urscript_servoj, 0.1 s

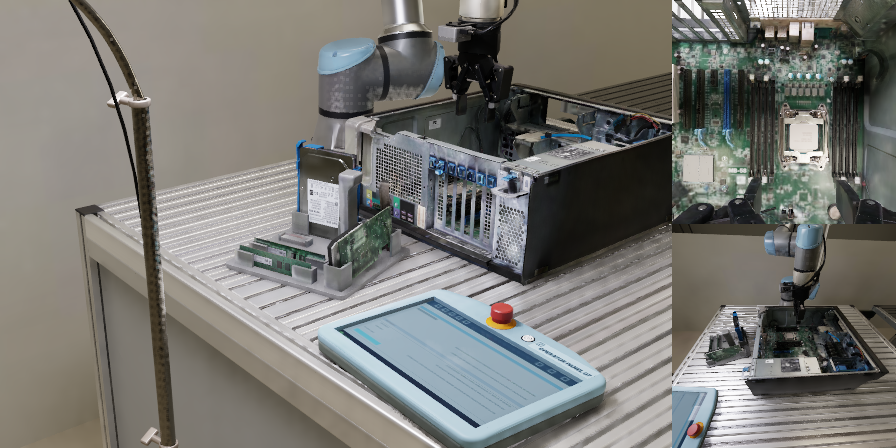R joints 69 -109 131 -113 -90 -112, 350 8 170, 0 0 -100, -100 -1 0, 62. Camera 1391 -1158 567, -72 59 -37, 63 78 0
servoj([1.2036, -1.9054, 2.2913, -1.9637, -1.5654, -1.9487])
rq_move(72)

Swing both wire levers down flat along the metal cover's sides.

servoj([1.2209, -1.9367, 2.2474, -1.8900, -1.5661, -1.9314])
rq_move(74)
